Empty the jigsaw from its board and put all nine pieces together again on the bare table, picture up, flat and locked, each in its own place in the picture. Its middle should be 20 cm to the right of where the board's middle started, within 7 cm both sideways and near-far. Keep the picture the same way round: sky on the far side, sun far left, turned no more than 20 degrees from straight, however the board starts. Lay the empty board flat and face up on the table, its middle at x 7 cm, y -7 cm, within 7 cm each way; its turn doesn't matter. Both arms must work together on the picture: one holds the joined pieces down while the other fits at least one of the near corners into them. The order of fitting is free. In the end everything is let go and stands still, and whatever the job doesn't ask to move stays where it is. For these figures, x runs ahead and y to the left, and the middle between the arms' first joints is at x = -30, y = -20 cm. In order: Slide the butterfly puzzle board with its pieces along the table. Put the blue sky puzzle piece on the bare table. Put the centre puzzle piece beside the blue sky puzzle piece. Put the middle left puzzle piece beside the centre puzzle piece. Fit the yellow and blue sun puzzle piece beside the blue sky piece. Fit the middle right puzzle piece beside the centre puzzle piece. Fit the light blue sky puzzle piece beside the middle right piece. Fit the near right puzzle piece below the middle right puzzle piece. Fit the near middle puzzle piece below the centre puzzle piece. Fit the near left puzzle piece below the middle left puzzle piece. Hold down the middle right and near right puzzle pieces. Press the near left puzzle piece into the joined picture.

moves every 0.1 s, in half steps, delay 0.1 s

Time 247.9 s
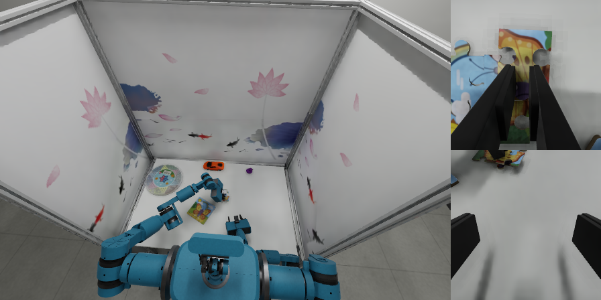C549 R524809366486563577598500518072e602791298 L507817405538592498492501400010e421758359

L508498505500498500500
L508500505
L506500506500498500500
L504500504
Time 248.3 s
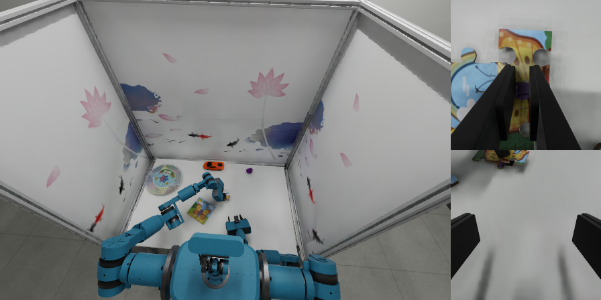C549 R524809366486563577598500518072e602791298 L508817406538592498494501400010e423757359

L504500504500498500500
L504500504e499490508
L504500504e499490508
L504500504500498500500
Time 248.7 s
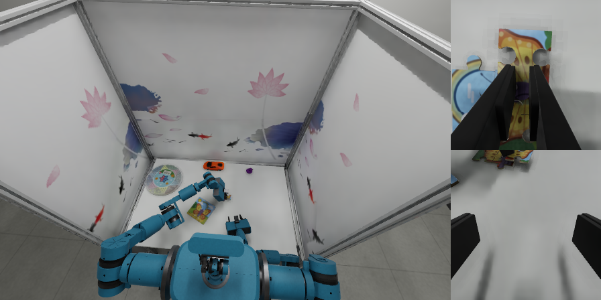C549 R524809366486563577598500518072e602791298 L510817407539592499495501400010e423756360

L504500502
L502500502
L504500502
L504500504500498500500
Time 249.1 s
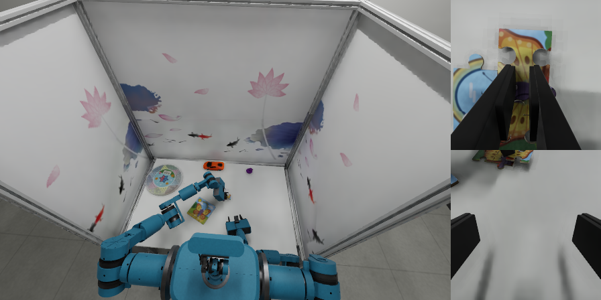C549 R524809366486563577598500518072e602791298 L510817408539592499496501400010e424756360

L504500504
L504500502
L504500502
L504500502
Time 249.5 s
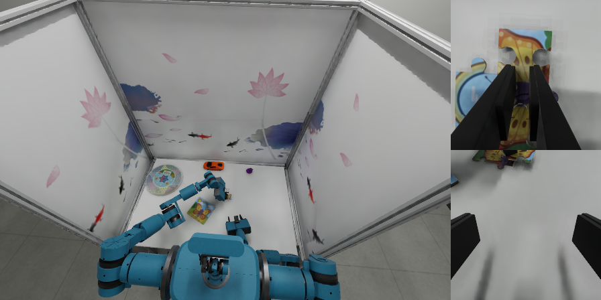C549 R524809366486563577598500518072e602791298 L511817408539592499497501400010e425755360

L502500502500498500500
hold
hold
hold
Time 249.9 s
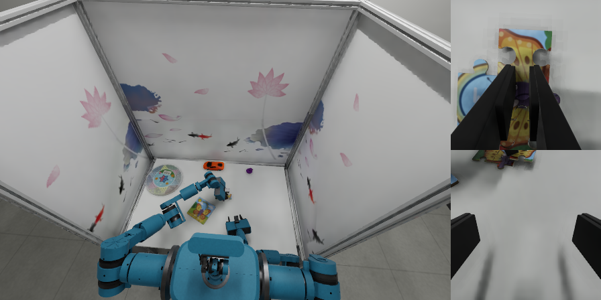C549 R524809366486563577598500518072e602791298 L511817409539592500497501400010e425755360

hold
L502502500
L502504500
L500504498
L502504498
L502504500
L502504498
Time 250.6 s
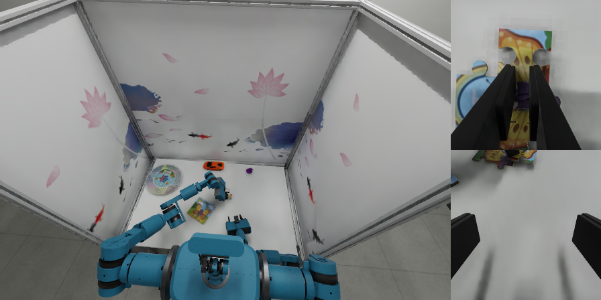C549 R524809366486563577598500518072e602791298 L512818408539592500498501400010e425755360

L502504498
hold
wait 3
L500504500
L502504500
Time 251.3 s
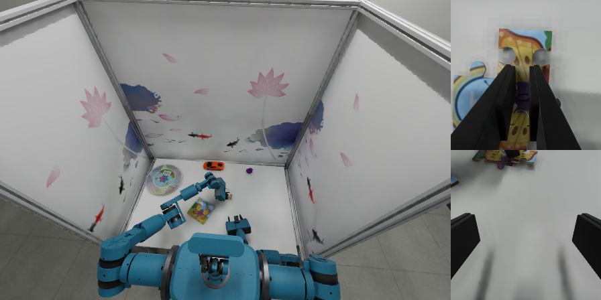C549 R524809366486563577598500518072e602791298 L512818408539592500498501400010e426755360

L502504500
L502504500
L502504500
hold
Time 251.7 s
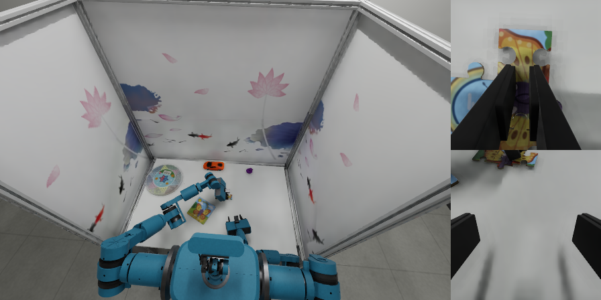C549 R524809366486563577598500518072e602791298 L512819408539592500498501400010e426756359

hold
hold
hold
L498500500
L496500500
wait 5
L500500500500500500509
L498500500500500500509
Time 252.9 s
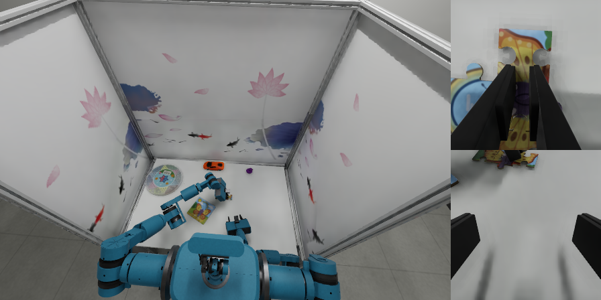C549 R524809366486563577598500518072e602791298 L512819408539592500498501400016e426756359

hold
hold
hold
hold
L500488500500500500540
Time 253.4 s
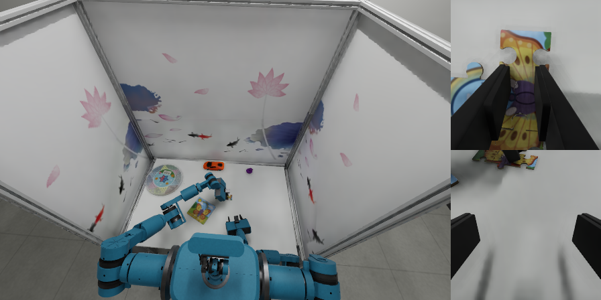C549 R524809366486563577598500518072e602791298 L512819408539592500498501400025e426755360

L500476500500500500540
L500472502500500500528
L502478502500500500512
L500490502
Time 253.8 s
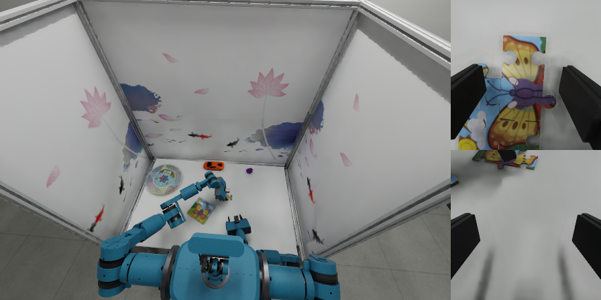C549 R524809366486563577598500518072e602791298 L512815408538592500497501400059e426754360

hold
hold
hold
L491498493500494500484
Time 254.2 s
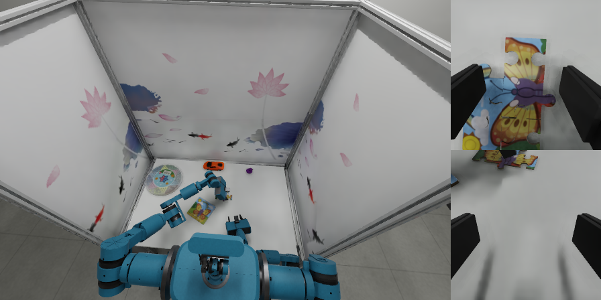C549 R524809366486563577598500518072e602791298 L512814408538592500497501400059e425755360

L485496483500488500484
L481498481500486498493
L479498482502486498500
L485498485502492498500
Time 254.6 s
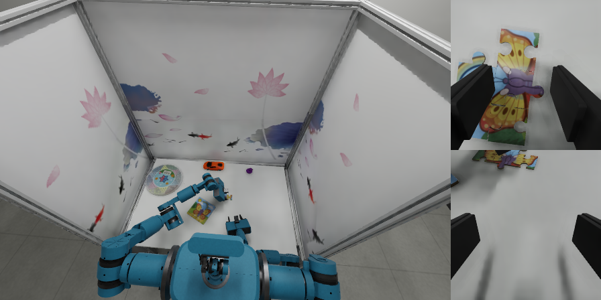C549 R524809366486563577598500518072e602791298 L508813405540592504508501400044e420760358

L487498485500492498500
L483500483500486500500
L481500481500486498500
L480498479500488498500
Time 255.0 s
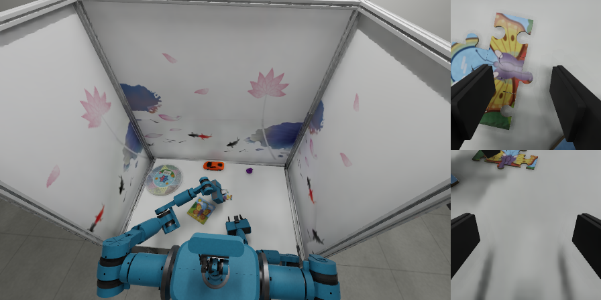C549 R524809366486563577598500518072e602791298 L505812401540591508517501401044e416765355

L485500487500492500500
L487502487500490498500e494526476
L483500483502486498500e492534469
L482500479502486498500
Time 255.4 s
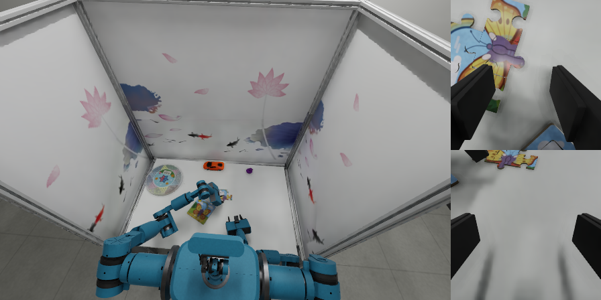C549 R524809366486563577598500518072e602791298 L501812398540591513527502404044e412771350

L480500479500486498500
L487502487500492498500
L487502487500492500500
L481500483500488500500
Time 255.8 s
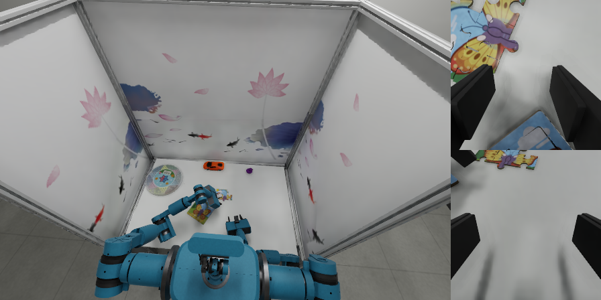C549 R524809366486563577598500518072e602791298 L498812395540590516534501406044e411776345

L481502481500486498500e497530464
L481502481500486498500e501532460
L489502485500492498500
L489500487500492498500
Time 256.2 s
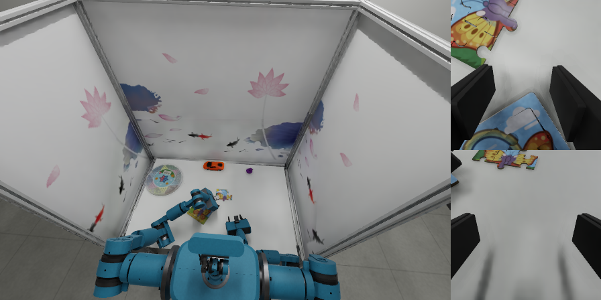C549 R524809366486563577598500518072e602791298 L493812391539590520543501410044e409781339

L483500483500486498500
L481502481502486498500
L480502479502486498500
L487502485500492500500e506518471
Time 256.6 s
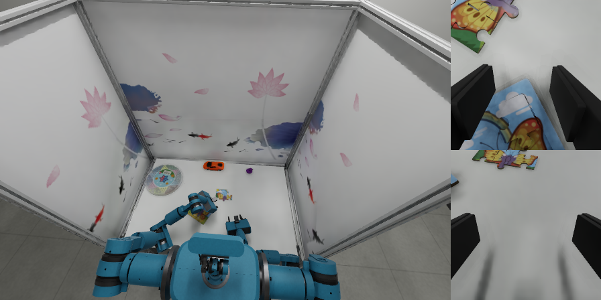C549 R524809366486563577598500518072e602791298 L490812388538589524552501415044e409784334

L487502487500492500500e508518471
L485500485500488498500
L483502483500488498500
L483502483500488498500
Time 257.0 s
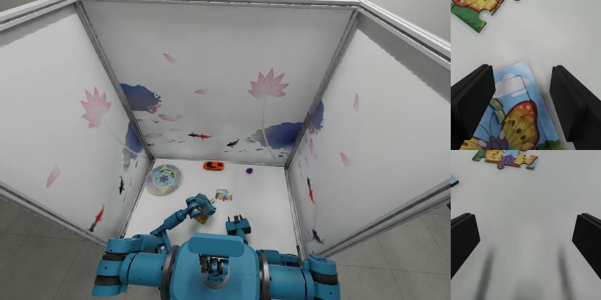C549 R524809366486563577598500518072e602791298 L486812385536589528559501420044e409788328

L485502485500490498500
L493502492e508510477
L493504492500496500500e510512477
L491504491500492498500
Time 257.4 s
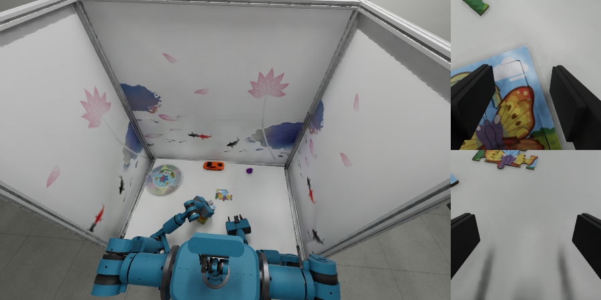C549 R524809366486563577598500518072e602791298 L484813383535589530563501422044e409790324

L489504491500492498500
L489504493500494500500
L489504493500494500500
L491504493500494500500
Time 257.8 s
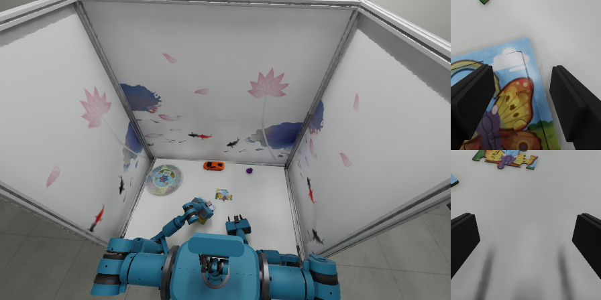C549 R524809366486563577598500518072e602791298 L482813382535588532567500426044e409792320

L494502494500494500500e508508479
L494502494e508508479
L496502494500496498500
L494502496
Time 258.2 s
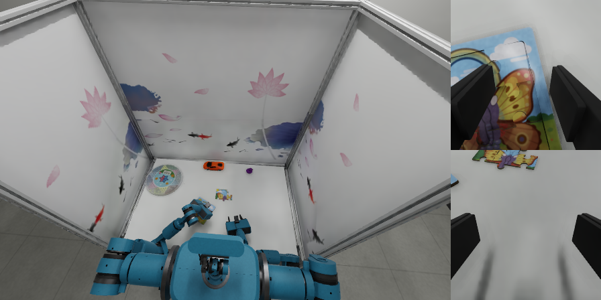C549 R524809366486563577598500518072e602791298 L480814380533588533570500428044e410793317

L496502496500498500500
L498504498
L498504500
L498504502
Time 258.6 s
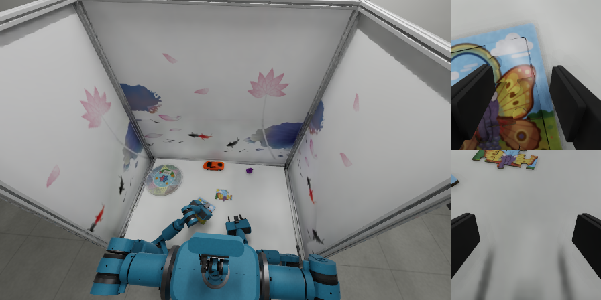C549 R524809366486563577598500518072e602791298 L479814380533588533570500429044e409794316

L498504502
L498504500
L498506500
L498506500
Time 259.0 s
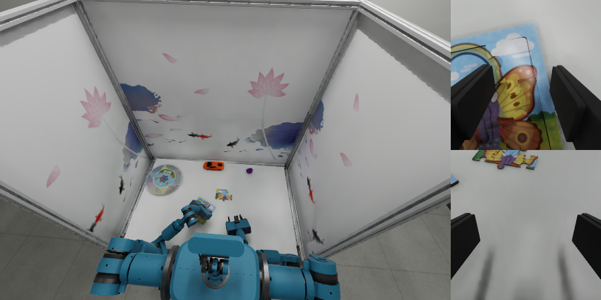C549 R524809366486563577598500518072e602791298 L479815380534588534570500429044e409794316

L498504502
L498504502
L498504500e505504490
L498504500e505504490
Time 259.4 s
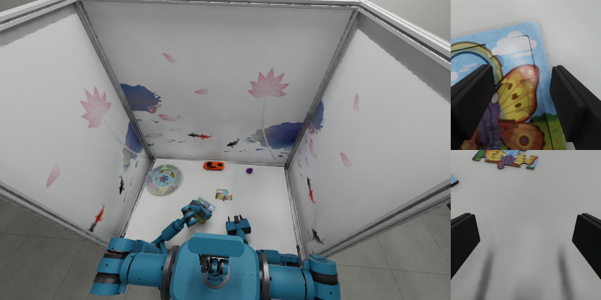C549 R524809366486563577598500518072e602791298 L479816380533588533570500429044e409794315

L500504500
hold
hold
hold
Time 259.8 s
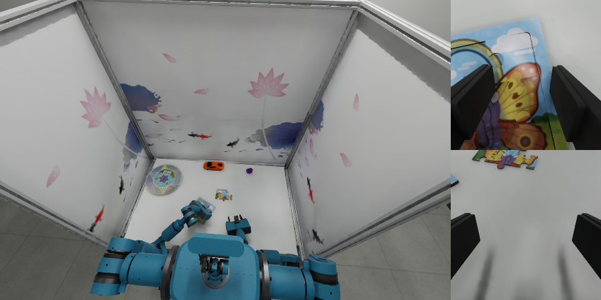C549 R524809366486563577598500518072e602791298 L479817381533588533570500429044e409794314

hold
L500502502500500500472
L498504502500500500472
L496504502500500500484
L498504502
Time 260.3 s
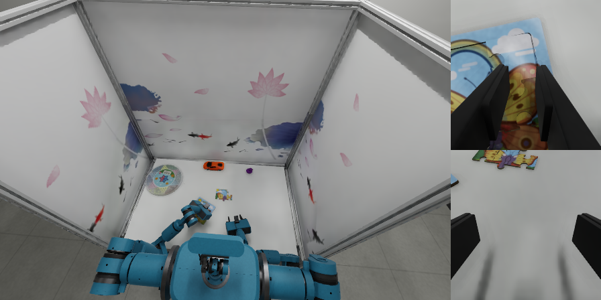C549 R524809366486563577598500518072e602791298 L478817381534588534570500429018e409794314

L498504502
hold
L498502502
L498504502
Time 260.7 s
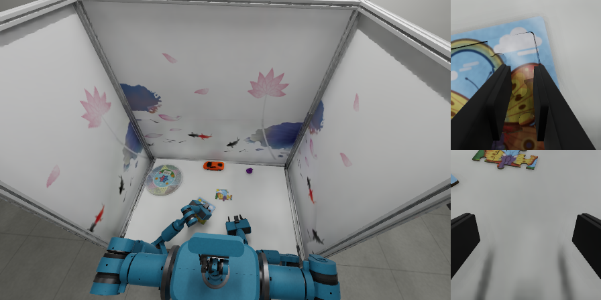C549 R524809366486563577598500518072e602791298 L478818381534588534570500429017e408795314

L498506500
hold
hold
hold
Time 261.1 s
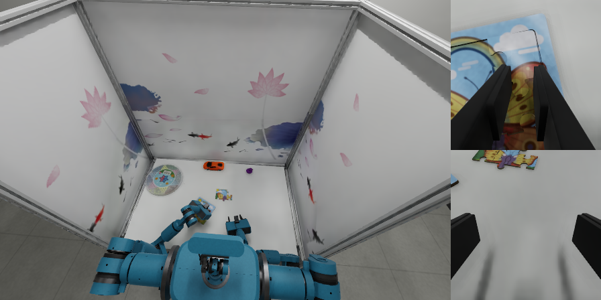C549 R524809366486563577598500518072e602791298 L478818381534588534570500429017e408795314

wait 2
L500502502
L498504502
L498504502
hold
L498504500
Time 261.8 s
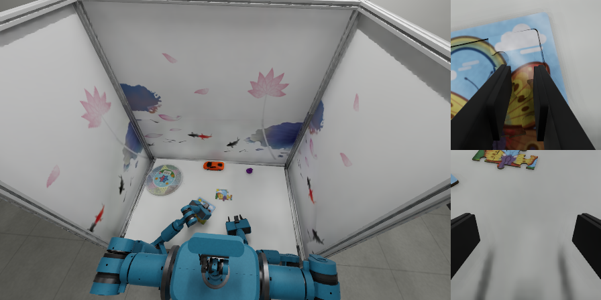C549 R524809366486563577598500518072e602791298 L478819382533588534570500429017e407795314

L500504500
L500504502
hold
hold
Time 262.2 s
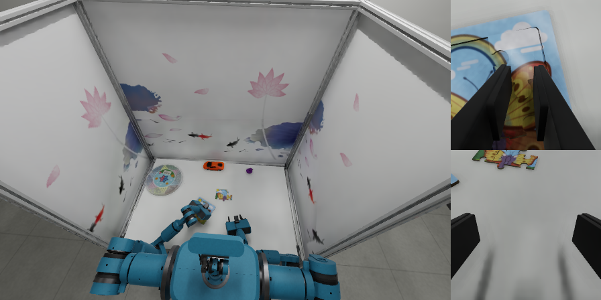C549 R524809366486563577598500518072e602791298 L478819382534588534570500429017e407795313

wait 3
L502498500
L504496500
L502494500
L500490500
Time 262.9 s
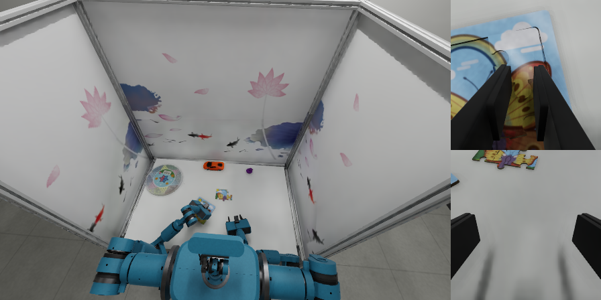C549 R524809366486563577598500518072e602791298 L477819382533588533571500429017e407795314

L500494500
L500500500
L500504500
L498504500
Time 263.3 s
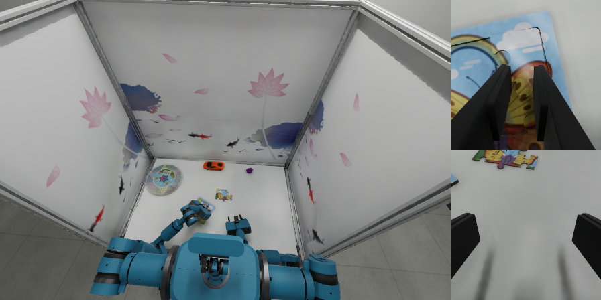C549 R524809366486563577598500518072e602791298 L477819382533588534571500429017e407795314

L498504500
hold
L500502500
L502502500
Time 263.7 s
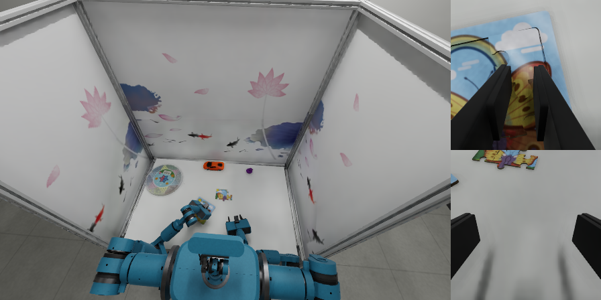C549 R524809366486563577598500518072e602791298 L477819382534588534570500429017e407795314

hold
hold
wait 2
L500500500500500500491
L500500500500500500491
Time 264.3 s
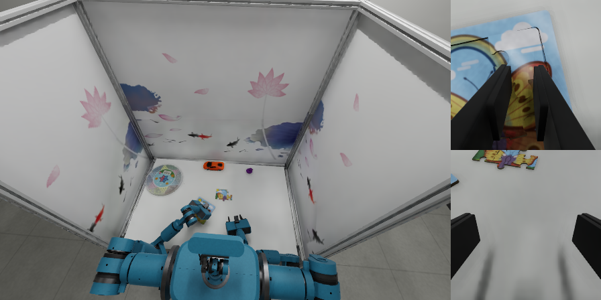C549 R524809366486563577598500518072e602791298 L478819382534588534570500429010e407795314

hold
hold
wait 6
L500500500500500500509
L500502500500500500509
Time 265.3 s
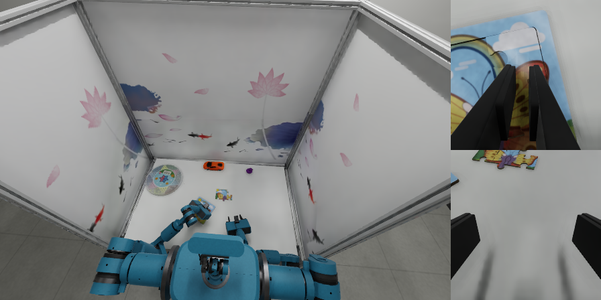C549 R524809366486563577598500518072e602791298 L478819382534588534570500429014e407795314

L500502500500500500505
hold
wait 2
L502492500
L504484500
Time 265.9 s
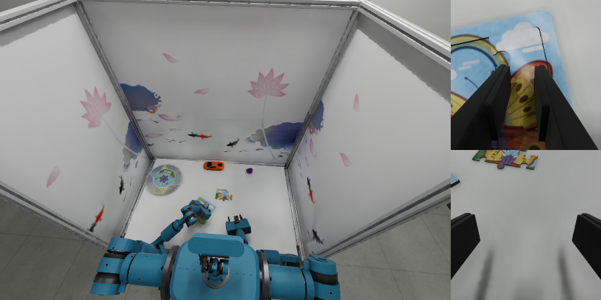C549 R524809366486563577598500518072e602791298 L477819382533588534571500429018e408795314

L506486498500498500525
L508486495500498498525
L504492498500500498513
hold
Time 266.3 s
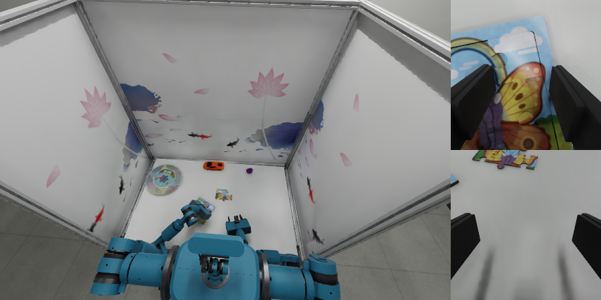C549 R524809366486563577598500518072e602791298 L478817381533588533571500430043e409794314

hold
hold
L500502500500500500473
L500504500500500500473
